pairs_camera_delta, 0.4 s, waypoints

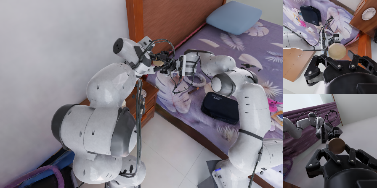R 104 -198 993, -58 -2 -81, 7 -100 -3, 73. L 98 -199 987, 58 1 82, -81 -7 58, 89. Camera 1053, 0 -62 -79

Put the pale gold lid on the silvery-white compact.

R: position x=-1 y=-1 z=+1 rotation rx=+0.1 ry=+0.0 rz=-0.2 grip=-40 | L: position x=-1 y=+2 z=-3 rotation rx=+0.3 ry=+0.8 rz=-0.1 grip=-40
